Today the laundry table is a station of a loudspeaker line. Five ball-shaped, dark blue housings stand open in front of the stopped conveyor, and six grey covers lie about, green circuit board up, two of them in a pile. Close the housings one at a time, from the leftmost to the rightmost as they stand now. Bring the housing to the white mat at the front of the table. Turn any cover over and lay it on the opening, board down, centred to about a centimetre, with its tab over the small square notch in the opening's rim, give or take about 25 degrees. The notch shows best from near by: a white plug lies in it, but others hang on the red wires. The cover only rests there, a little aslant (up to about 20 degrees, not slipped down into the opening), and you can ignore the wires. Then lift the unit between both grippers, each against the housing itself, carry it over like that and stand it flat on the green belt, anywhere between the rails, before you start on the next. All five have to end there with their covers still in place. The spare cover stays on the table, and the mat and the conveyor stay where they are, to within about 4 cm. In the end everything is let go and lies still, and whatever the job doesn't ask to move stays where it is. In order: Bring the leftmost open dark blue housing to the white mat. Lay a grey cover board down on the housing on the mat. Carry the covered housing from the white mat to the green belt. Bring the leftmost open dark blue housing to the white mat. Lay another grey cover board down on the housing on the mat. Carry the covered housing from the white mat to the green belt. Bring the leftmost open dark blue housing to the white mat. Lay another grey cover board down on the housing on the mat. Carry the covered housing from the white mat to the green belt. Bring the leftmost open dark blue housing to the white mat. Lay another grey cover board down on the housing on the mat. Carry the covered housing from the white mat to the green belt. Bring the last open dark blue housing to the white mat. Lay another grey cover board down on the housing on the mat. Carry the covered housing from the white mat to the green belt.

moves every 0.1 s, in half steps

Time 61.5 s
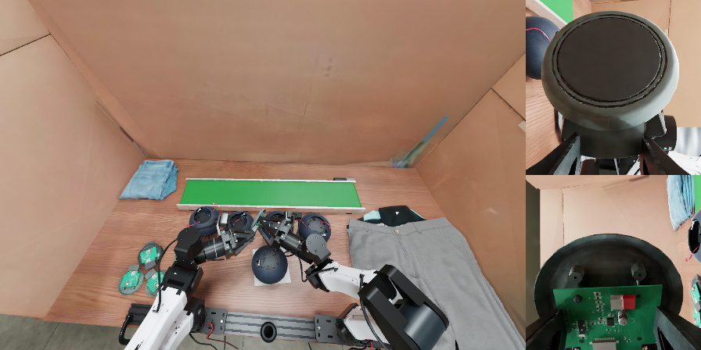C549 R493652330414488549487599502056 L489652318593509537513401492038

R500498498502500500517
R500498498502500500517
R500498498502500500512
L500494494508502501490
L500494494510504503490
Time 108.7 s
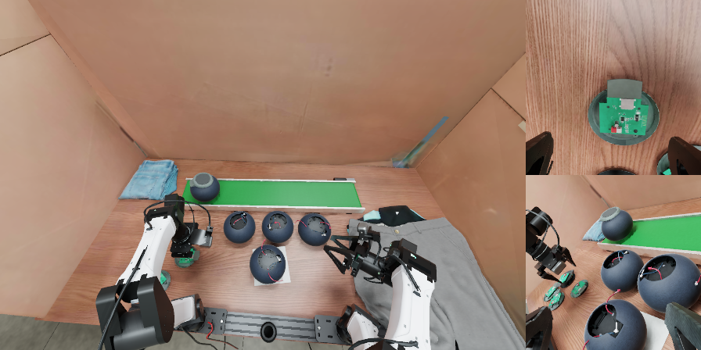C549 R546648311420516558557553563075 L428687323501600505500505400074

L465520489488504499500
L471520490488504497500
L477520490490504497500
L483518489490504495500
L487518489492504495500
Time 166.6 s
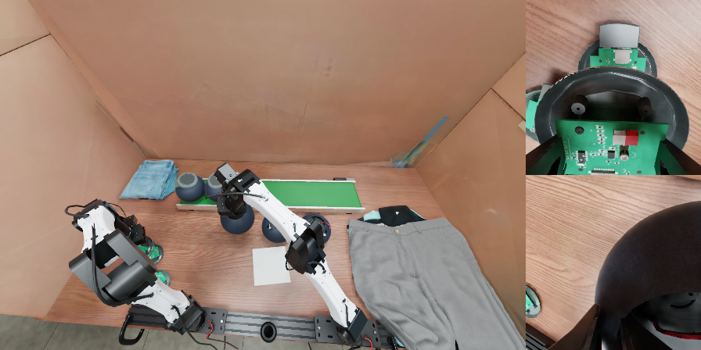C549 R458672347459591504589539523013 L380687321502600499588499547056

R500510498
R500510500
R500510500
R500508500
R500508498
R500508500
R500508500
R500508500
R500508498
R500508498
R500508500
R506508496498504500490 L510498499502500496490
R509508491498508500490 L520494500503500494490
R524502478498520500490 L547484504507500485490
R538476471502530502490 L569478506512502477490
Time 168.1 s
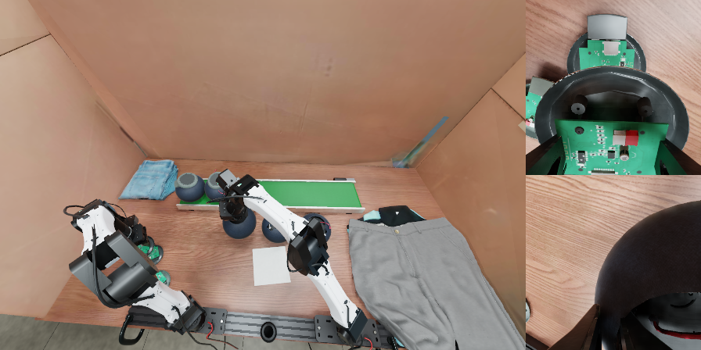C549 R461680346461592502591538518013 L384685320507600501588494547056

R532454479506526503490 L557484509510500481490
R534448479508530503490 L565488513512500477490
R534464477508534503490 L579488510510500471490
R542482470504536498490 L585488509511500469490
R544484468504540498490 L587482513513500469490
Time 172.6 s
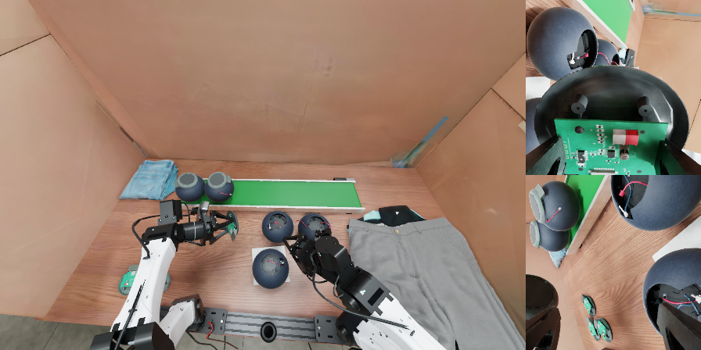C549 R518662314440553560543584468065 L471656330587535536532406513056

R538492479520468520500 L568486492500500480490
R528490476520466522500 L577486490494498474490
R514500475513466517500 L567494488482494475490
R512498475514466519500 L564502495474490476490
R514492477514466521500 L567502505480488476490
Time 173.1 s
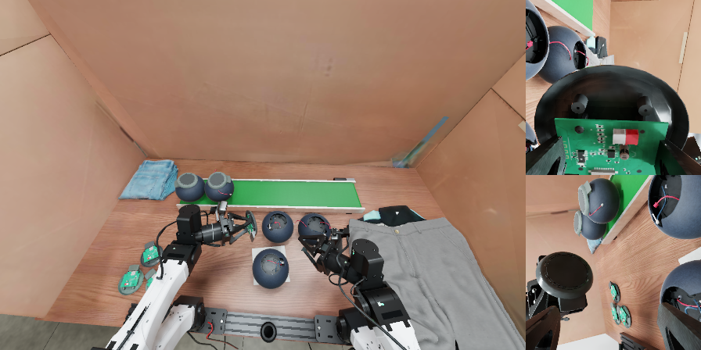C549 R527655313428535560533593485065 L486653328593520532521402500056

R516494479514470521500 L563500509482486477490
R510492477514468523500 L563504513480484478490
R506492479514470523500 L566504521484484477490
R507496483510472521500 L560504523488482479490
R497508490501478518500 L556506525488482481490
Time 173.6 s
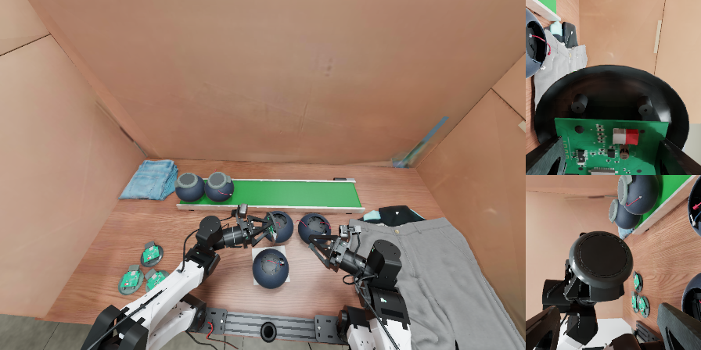C549 R532647312417515554520598505065 L504651325596503528503400498056

R492516495497482514500 L550502528493480483490
R492522499491488513500 L543498529495482484490
R494528504485492511500 L532498527495482486490
R497532506483496509500 L518498527495482490490
R497534508481498508500 L516496525497484492490
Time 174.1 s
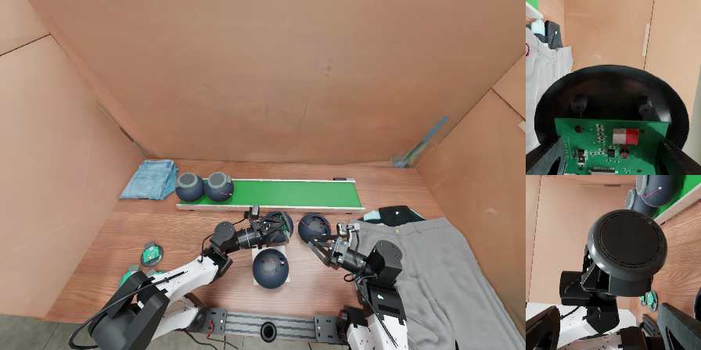C549 R531645311414508550516598511065 L514652326595496530496400499056

R495534508482500505500 L514490523499486490490
R495534508484500505500 L514488521501488490490
R497534510484500503500 L514488521501488492490
R497536514482502503500 L512486519501488492490
R497534514484504503500 L514482519501488492490
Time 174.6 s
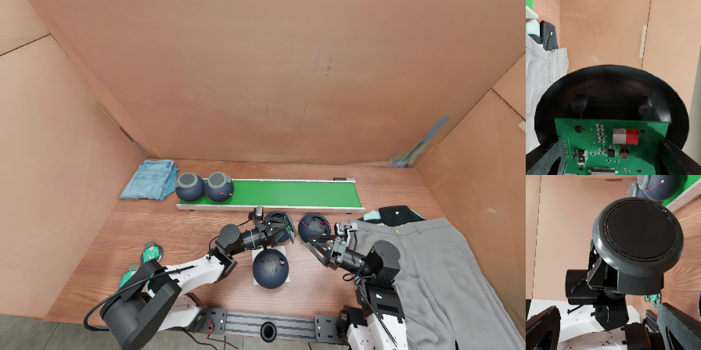C549 R529645311412507547514598511065 L518653326595493531493400499056

R499532514486504503500 L508478519501488492490
R503534514484506501500 L506478522503488492490
R503534514484506501500 L506472522505490492490
R503534514486504501500 L504476522503490492490
R503532512488504501500 L502474520503490492490
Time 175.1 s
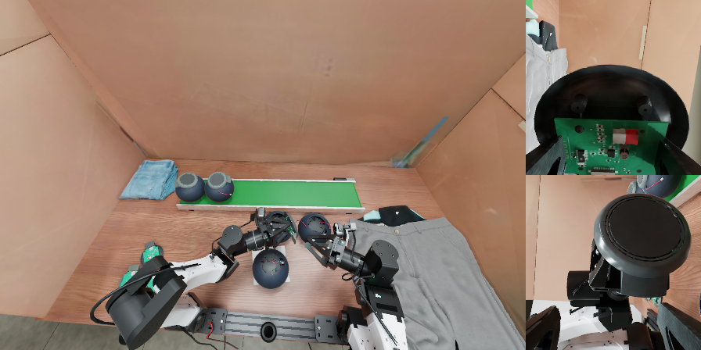C549 R529646311412508547513599509065 L519654326595492532492400500056

R503528510490504501500 L502472520503490492490
R500516506494502500500 L500472520503490494490
R500508504 L500472520503490494490
R500504502 L499474516503492494490
L499482510504494496490
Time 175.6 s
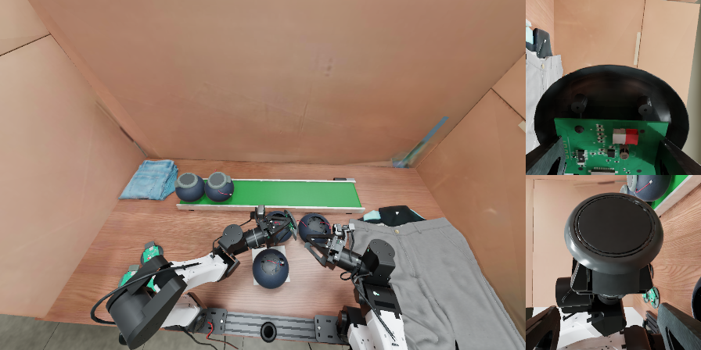C549 R530650313413510548513599504065 L519652328593490535490401498056

L500490506
L500492502
L500496500
hold
hold
R496500502
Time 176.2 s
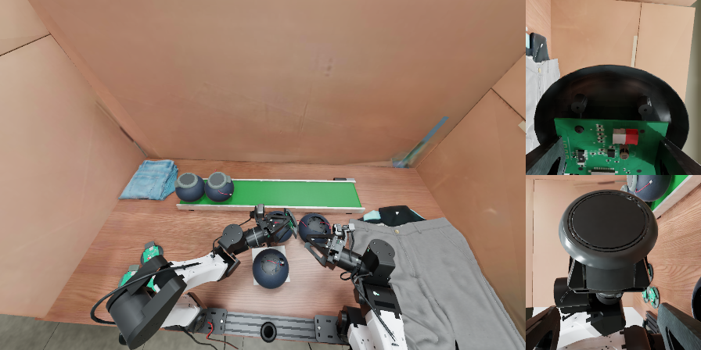C549 R530649313413509548513599504065 L519650329592489536489401497056

R492500505
R485504509498498500500
R479506516496498500500
R478508520494500500500
R480508522492502499500
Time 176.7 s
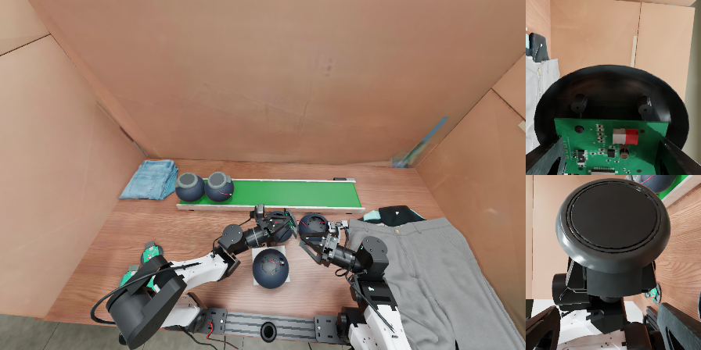C549 R525649314411509544513599506065 L519650329592489536489401497056

R486508519494502499500
R488502519
R489496517
R487496515500502500500
R489496515
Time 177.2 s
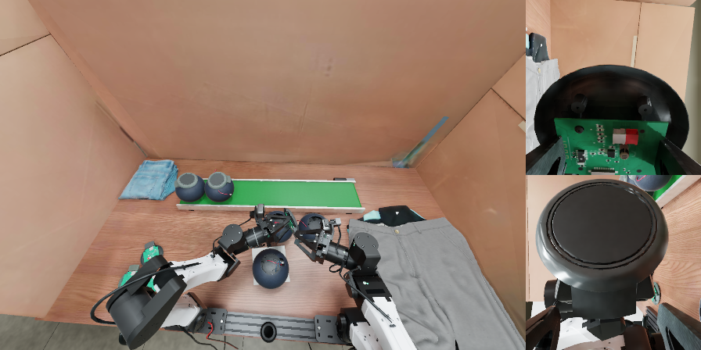C549 R522651316410511543513599504065 L519650329592489536489401497056

R493496513
R497494510
R499492506500502500460
R500490506500502500460
R500490504502500500479
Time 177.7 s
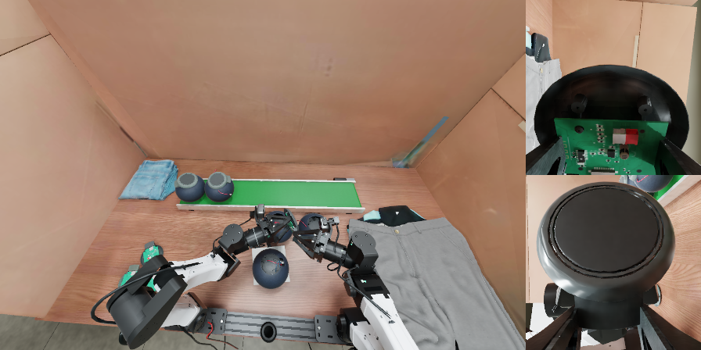C549 R521651318410511543513599503038 L519651329593489536490401497056

R500494504500500500487
R500494504500500500487
R500494504500500500487
R500494504
R500494502
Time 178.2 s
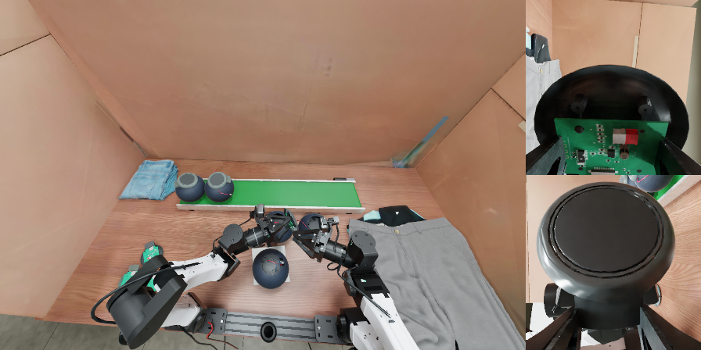C549 R521651318410511543513599503038 L519651329592489537490401497056

R500494502
R500496502
R502496502
R502496502
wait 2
L502498498500502500517
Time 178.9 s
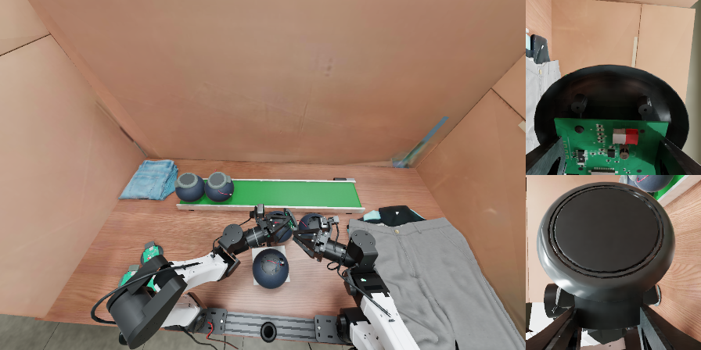C549 R521651318410511543514599503038 L519650329592489537489401497058

L502500498500502500517
L502500498498502500512
R500494498 L502506500
R500494498 L500506502
R500496498 L500506502
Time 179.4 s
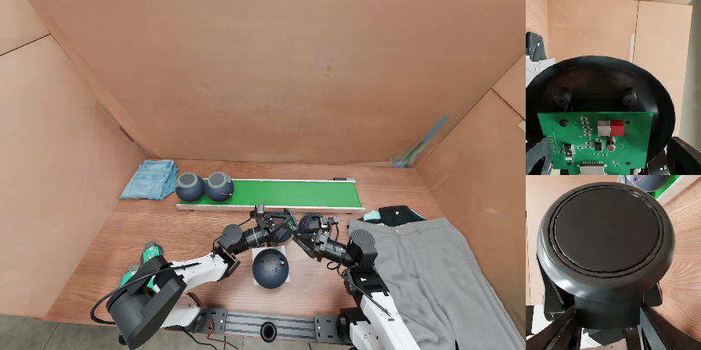C549 R521651318410511543513599501038 L519649329593488536488401496072

L496506500
L494506500
L475508492
R498502500506498498490 L459512487
R498506498511492493490 L440518479502498506522
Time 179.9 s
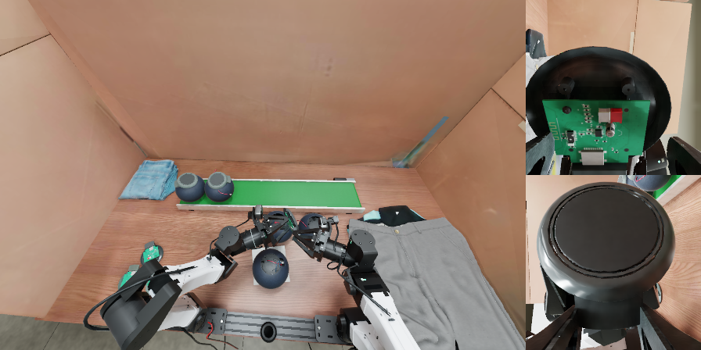C549 R521651318410511542513599502038 L516649327593487535488401496078

R498512496519488490490 L430526480507496511522
R495518492529480486490 L432538482514494523510
R493522487537472483490 L438546483523494530500
R491524483543466480490 L445546485531496536500
R490522481546464478490 L447548486537496539500
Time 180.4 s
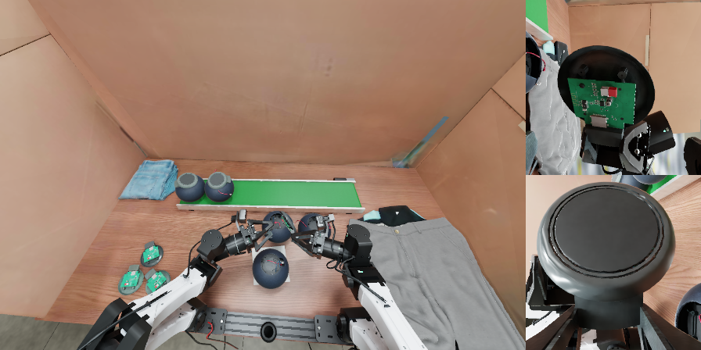C549 R520656318408515535521596516038 L504653324592496538500400490093

R490520479549462480490 L451550486542498543500
R492514479555460481490 L451548484544500545500
R492514481559460481490 L453548486546502544500
R492512481563460483490 L455546486548504544500
R493510483565460485490 L459546487546508544500
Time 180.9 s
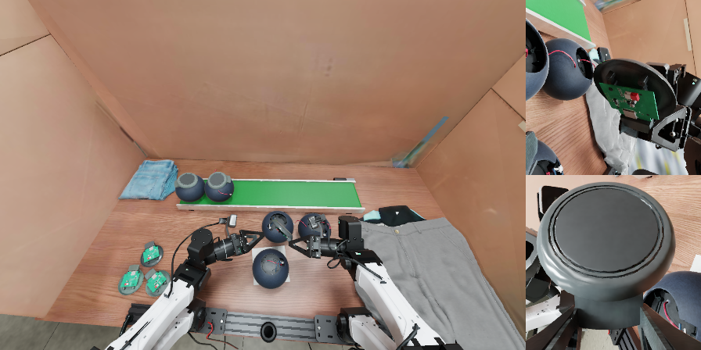C549 R518663315405525517530587540038 L493662321590516540529409470093

R491512485567458486490 L461542487548510544500
R491512487567458486490 L463534491550514542500
R491514487567458488490 L465526493552518542500
R489516487565458489490 L467522493554520542500
R489520487563460487490 L469520493554522542500
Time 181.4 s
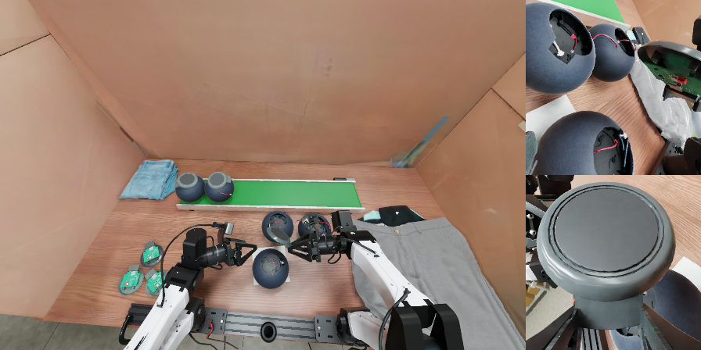C549 R518667313406532504527570566038 L486671318587531538547425453093

R489524489559460485490 L471522492554526542500
R491526487555462483490 L472522496553528540500
R491528489551462484490 L474524496551530540500
R491530487549464484490 L475530494549532538500
R491530487545464484490 L477532494547534536500
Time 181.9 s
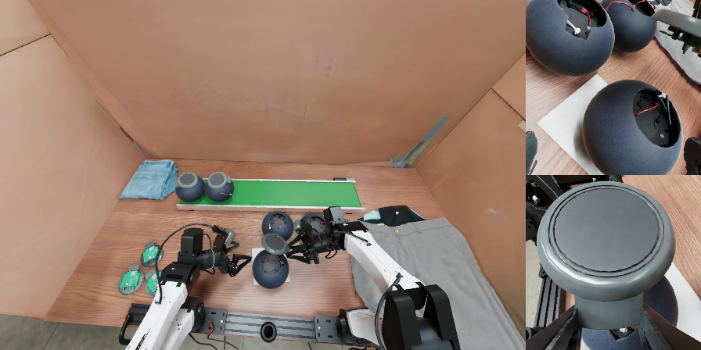C549 R516672312411546495514538591038 L480679314583545533554453430093

R493532485543464482490 L480532496547536536500
R493532485541466483490 L484534495545540534500
R493532485539466483490 L484536495543540533500
R495534484535468483490 L485540493543540531500
R495534486533468483490 L487542493541540531500
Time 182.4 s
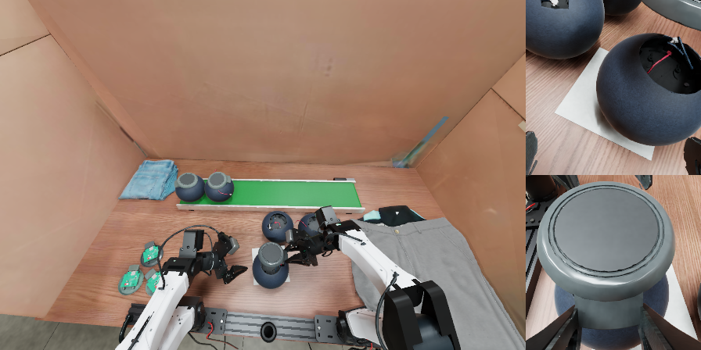C549 R515678309420559490497512599038 L478686311580554525541481411093

R495536488527474486490 L491544491539542529500
R495536492521480490490 L493548487534542527500
R497530490510488495490 L495536490526532518500
R499528484500492498490 L499534486521530514500
R498526478492496499490 L503536484517528513500
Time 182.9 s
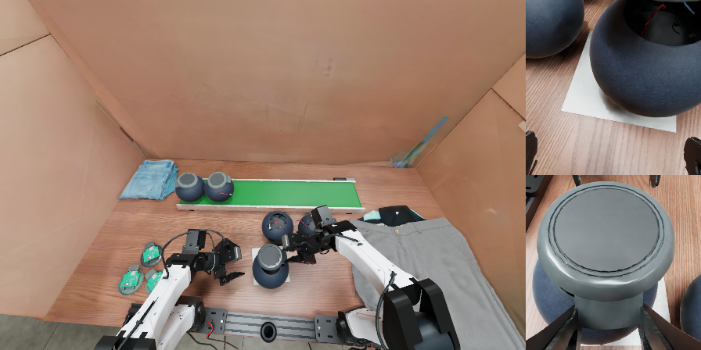C549 R515682311425565493488497599038 L477691311577560519523502403093

R498526476490496501490 L502538482515528511500
R498526474490498501490 L502536482511524509500
R498524474488498501490 L502536480509522507500
R498520474488498501490 L502536480507520507500
R498518474488498503490 L502536480507520507500
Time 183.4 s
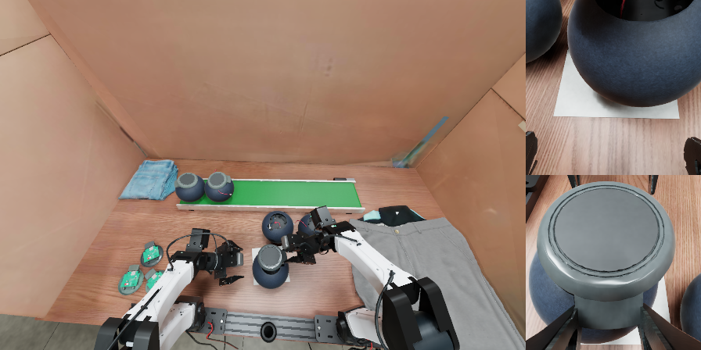C549 R515683311425566493488496599038 L477695309577563514509511401093

R498518474488498503490 L502532480504516506500
R498518474488498503490 L502528482502512504500
R496510480490498503490 L501526482498510504500
R495504488494498502490 L501524482496506504500
R495500492 L499520484496504502500
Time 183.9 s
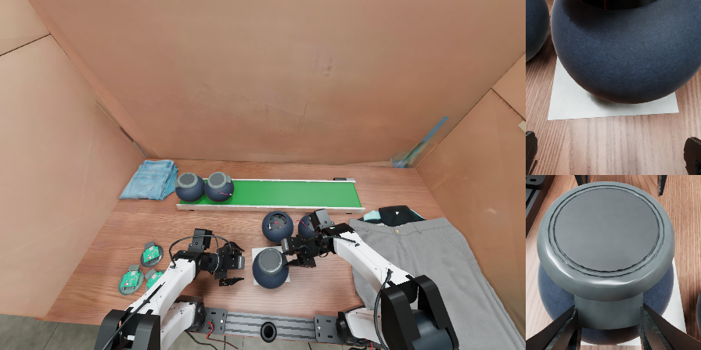C549 R515685309425566490487500599038 L478697309576564512503515401093

R498498494 L499518484
L499518484
L499518484
L499512490
L500508494
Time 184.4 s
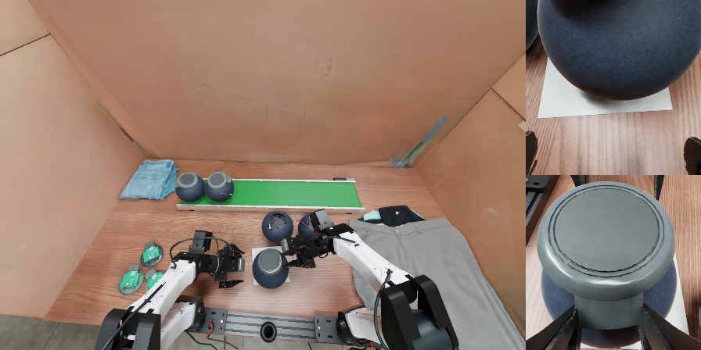C549 R515685308425565489486500599038 L478699307576564511502513401093

L500506496
L500504498
hold
hold
hold
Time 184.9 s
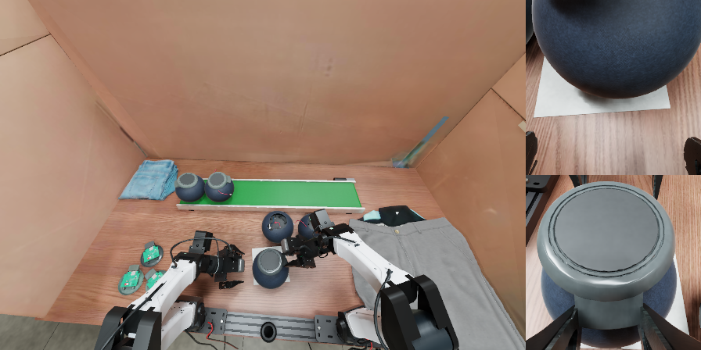C549 R515685308425565489486500599038 L478700307576564510502513401093

hold
R502504502
R502508502
R504516502502500500490
R506524501
R506522503504500500490
R506516505
R504508506
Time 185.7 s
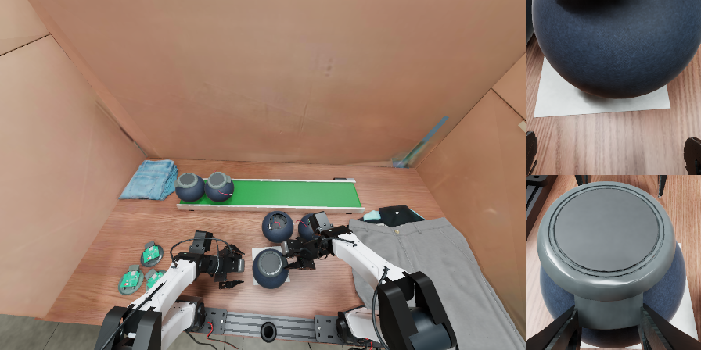C549 R515688307425565489486501599038 L478700307576564510502513401093

R504506506
R504506506
R504504506
R502504506
R504504506
R504502504
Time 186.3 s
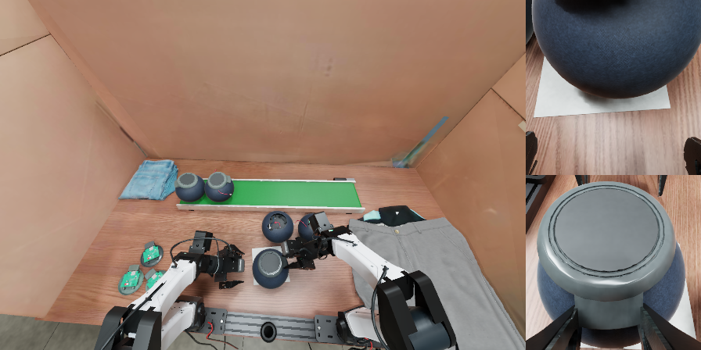C549 R515689308425565489485500599038 L478700307576564510502513401093

R504502504
R502504502
R500508502
R500510500500500498528
R502510500500500498528
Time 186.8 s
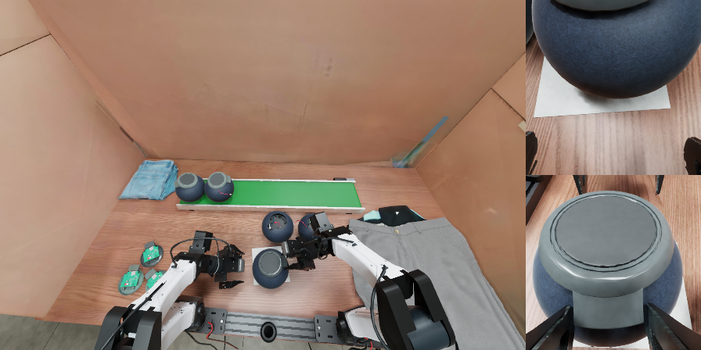C549 R515689308425565490485499599047 L478700307576564510502513401093

R504506500500500498518
R508500499
R524488502
R538476503500502498500
R548486504510510501529
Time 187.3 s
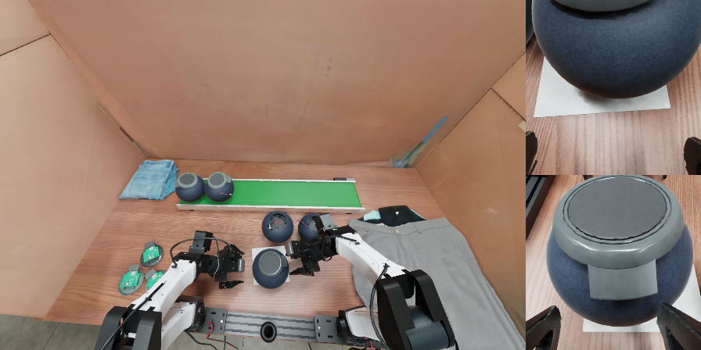C549 R520690307425566489488503599072 L478700307576564510502513401093

R551498510522516502529
R544528492524524502514
R531548481520526500500
R520546476510524501500
R506540479502524500500 L508504499
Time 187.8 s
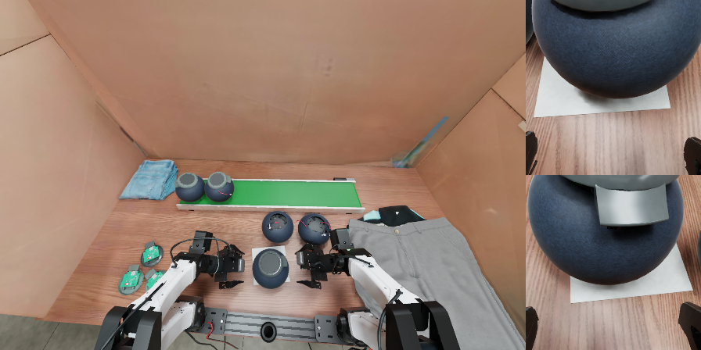C549 R527697306424564511502486599093 L478699307576564510502514401093

R495534488500522500500 L512508499
R491530489496520498500 L513512493
R493524489492516499500 L509514489492498503500
R491520493490512497500 L509516491492498503500
R490514499492508497500 L509518493492498503500
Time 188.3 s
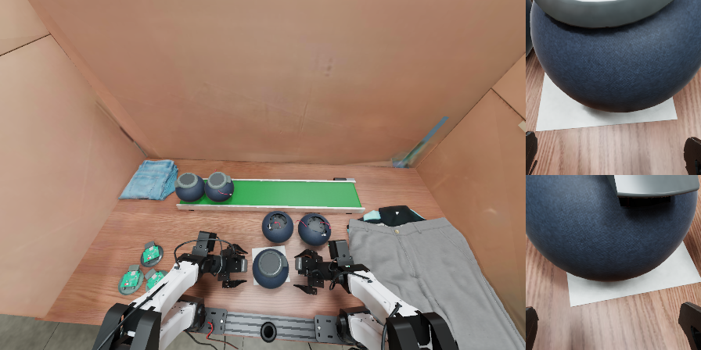C549 R526702304424562519510483598093 L481700308577563510500516401093

R488512501494506497500 L509520493492498503500
R488516499494506497500 L509520493492496503500
R490516497492506497500 L509518491492496505500
R492516497492506497500 L507518491492496505500
R494512499492506497500 L503516494492496505500
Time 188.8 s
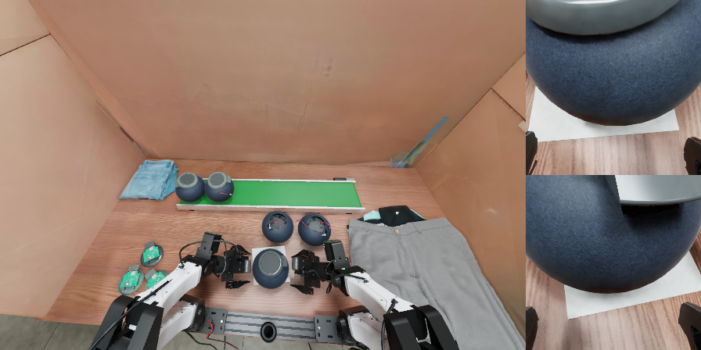C549 R523703305424562519511483598093 L483702307577563510500515401093

R498510498494506495500 L500514494494496504500
R500508498494504495500 L498512494494496504500
R500506500496504496500 L498510494
R500504500 L498508496
L498508496
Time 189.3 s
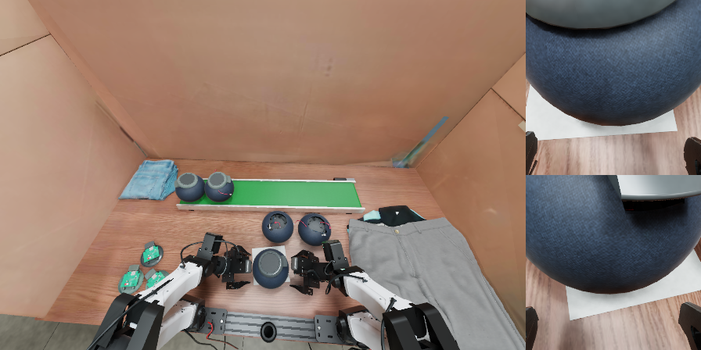C549 R523704304425563519512485598093 L484703307576564509501513401093

L498506498
L498504498
hold
hold
hold
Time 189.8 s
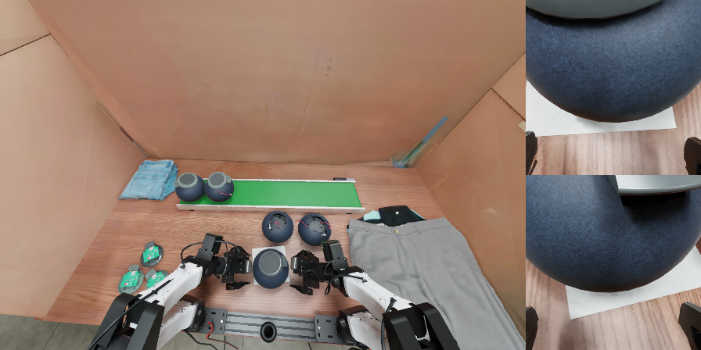C549 R523705304426564519513486598093 L483704307575565509502512401093

hold
R496498500 L504500500
R492498501 L508500499
R482498503 L518500501
R474500504 L524500500
R470498502498502500500 L528500498496500498500
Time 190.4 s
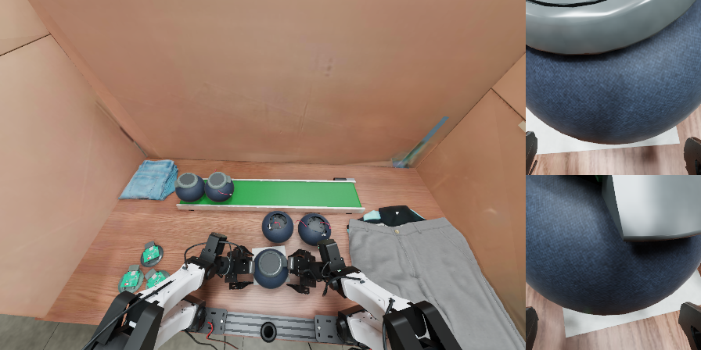C549 R520704305425563519511483598093 L486703307576564509499515401093

R470500498494502502500 L530500496494498497500
R474494496493498507500 L527492492493502493500
R475490492491496509500 L525488488491504491500
R471474492497490514500 L529472488495510484500
R463458495502486520500 L535458489498514478500
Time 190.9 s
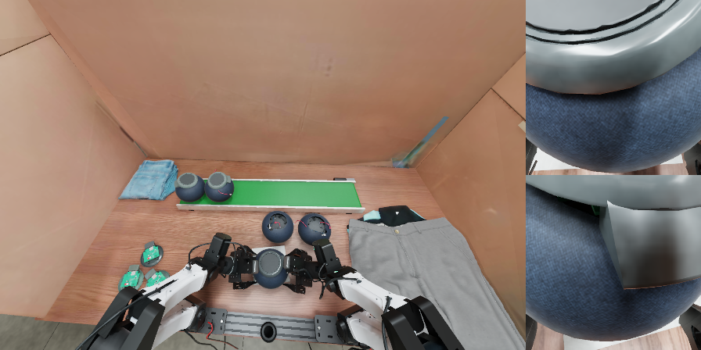C549 R516703305425563520512484598094 L490703307576564510501514401094

R458434503508484523500 L542432497504516474500
R453410510512482527500 L546408502510518471500
R453380510514482529500 L546378502511518469500
R453350514517482531500 L547352506513518467500
R453362516519482531500 L547364508515518467500
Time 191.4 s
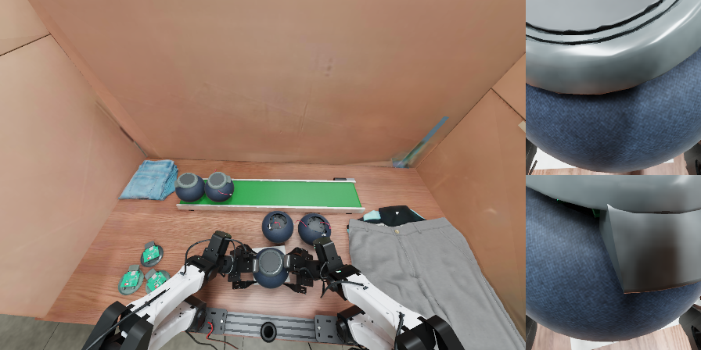C549 R516698305425564520513484598094 L490697307576564510501515401094

R453354512519482531500 L547354504513518467500
R454340500513480531500 L544340492507518467500
R454352500513480531500 L544354492509518467500
R456348498515480531500 L541350491509518467500
R457340488511478531500 L539342483503520468500
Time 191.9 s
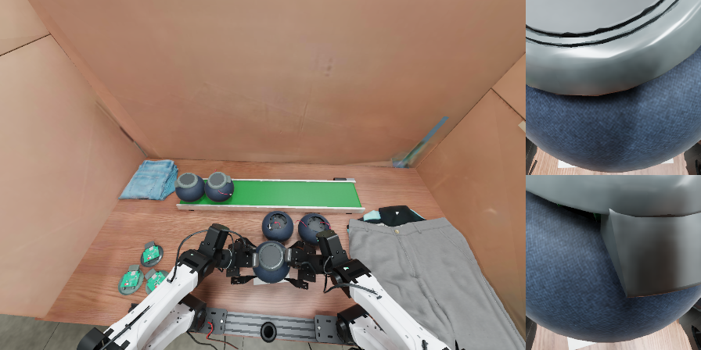C549 R517686306426564522514483598094 L490686308576564512501517401094

R457354490513478533500 L539358483505520467500
R457364490515478533500 L539366485509520467500
R459370485511476531500 L538374479503520468500
R458376483511476531500 L538380479503520468500
R459390485513476531500 L538392479505520465500
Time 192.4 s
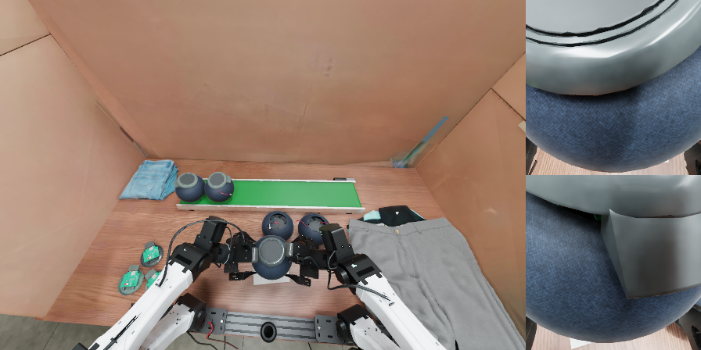C549 R517675306426564522514482597094 L490674308576564512501517402094

R458404483511476531500 L538408479505520467500
R458410483511476531500 L538414477503520468500
R458412483509476531500 L538416477503520468500
R458412483509476531500 L538416477503520468500
R458412483509476531500 L538416477501520468500
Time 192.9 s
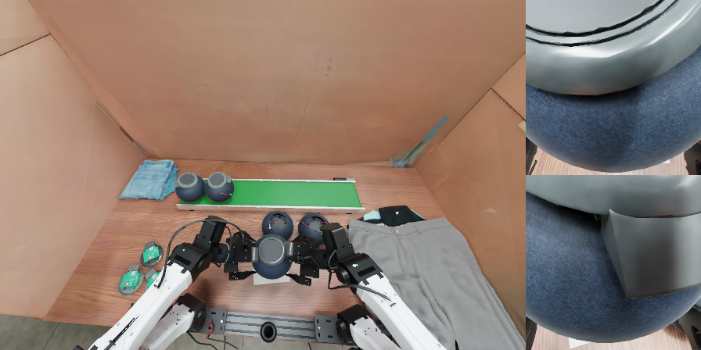C549 R517673306427564523514481597094 L490672308576564513501518402094

R458414483509476533500 L538418477501520468500
R458414483509476533500 L538418477503520468500
R458416483509476531500 L538418477501520468500
R459416489509476531500 L541420485501520468500
R461420495507476532500 L543422490500520470500
R469424517505478532500 L551426510498520470500
R475428536503478532500 L561426529498522470500
R483428556505478532500 L568426547497522468500
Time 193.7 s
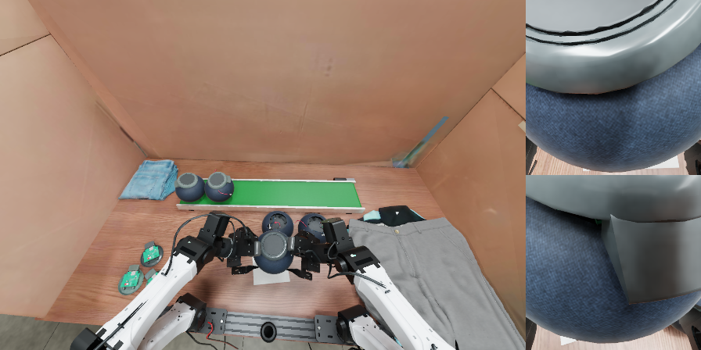C549 R519675312427565521515485598094 L492673313575565511501516401094

R483424566507478532500 L573424554499522468500
R476416554511476535500 L566422543501522466500
R477414558513476535500 L568418545503522466500
R477414562515476537500 L570418548503524466500
R477414566517478537500 L572420550503524466500
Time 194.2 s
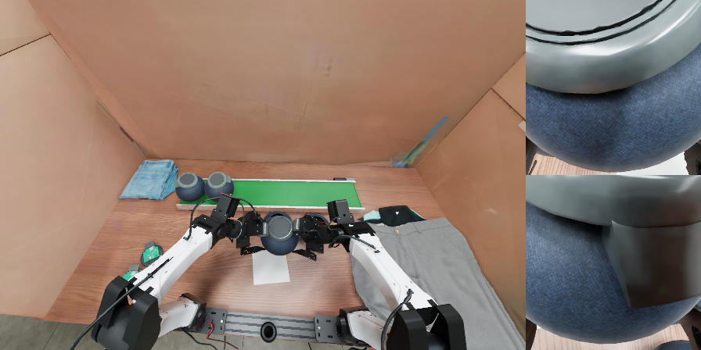C549 R525675326428566521516487598094 L498673328575565510501514401094

R477416566517478539500 L574420550503524466500
R478416570515478537500 L577422552503524466500
R476416568515478539500 L574422548503524466500
R476418570517478539500 L576424548503524466500
R476420570515478539500 L578424550501526468500
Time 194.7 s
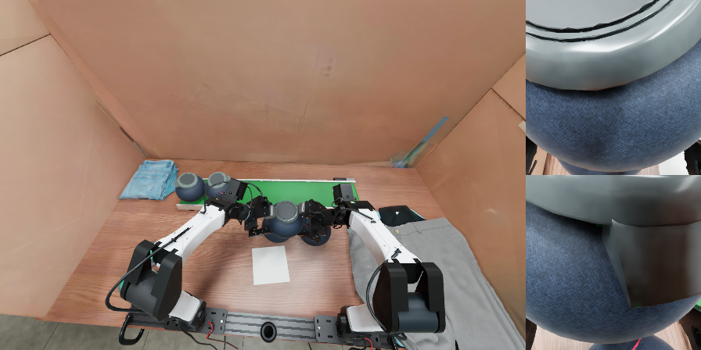C549 R530674340428566521516486598094 L504673342577564510501514401094

R474420568517480539500 L578426546503526468500
R472424569517480539500 L578428546503526468500
R470426571515480537500 L578432544501524468500
R467428567515480537500 L578432540502524470500
R466434569515480537500 L580438540502524470500
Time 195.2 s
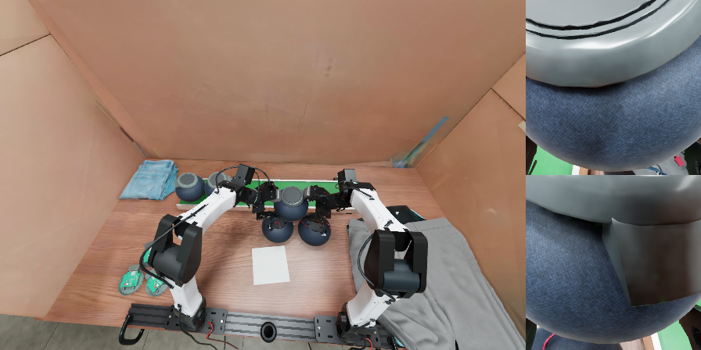C549 R538674358428566523517485597094 L511673360578562510500516401094

R468440571515480539500 L582442539502526470500
R465440565515480539500 L581444535502526470500
R463448565515480539500 L581452531500526472500
R462450569515480537500 L583456533500526472500
R459452564515480537500 L583456529502526472500
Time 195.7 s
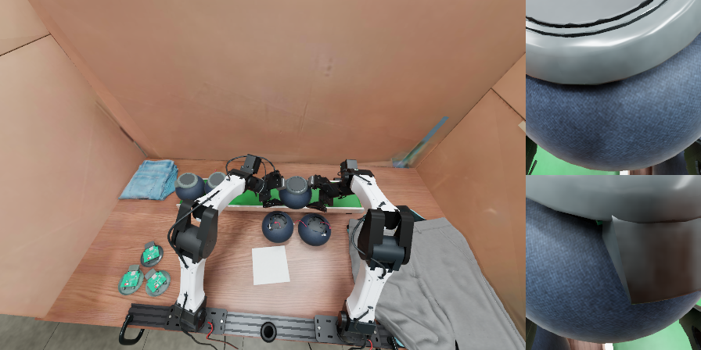C549 R544677373427565523517485597094 L517676375579561510500515401094

R457458566515480537500 L585464527500526472500
R457462568515480535500 L587468527500526474500
R453460558515482535500 L584464517500526474500
R450464556515482535500 L585472513498526474500
R451468558513480535500 L587476513498526474500
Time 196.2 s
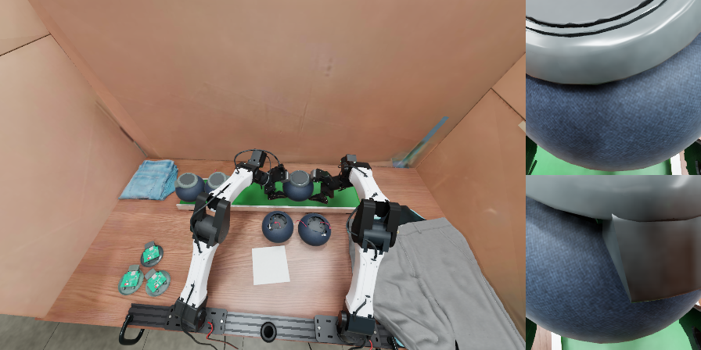C549 R549683386427565522518487598094 L522682388579561508500514401094

R448472554513480535500 L585480507498526474500
R441478541513482537500 L582486495498526476500
R434480524515482535500 L574488478500526476500
R431476514517482535500 L570484468502526476500
R430476506517482533500 L565486462502524476500
